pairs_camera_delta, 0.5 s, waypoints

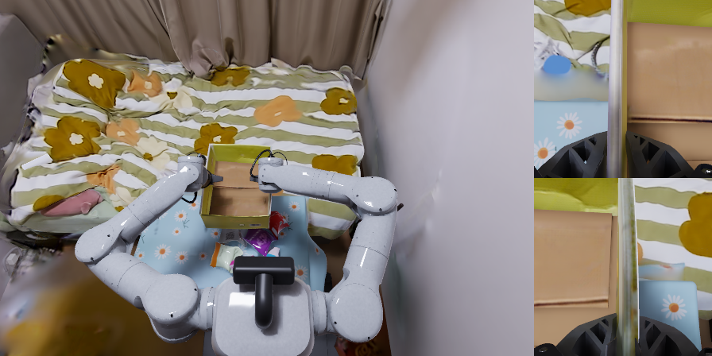R 15 17 1212, 2 9 100, 100 3 -2, 8. L -230 11 1212, 2 9 100, 100 3 -2, 8. Camera 1311, 0 -50 -86

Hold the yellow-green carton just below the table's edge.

R: position x=+0 y=+1 z=+1 rotation rx=-0.2 ry=+0.2 rz=+0.0 grip=-8 | L: position x=+0 y=-1 z=+0 rotation rx=+0.1 ry=-0.1 rz=-0.1 grip=+22
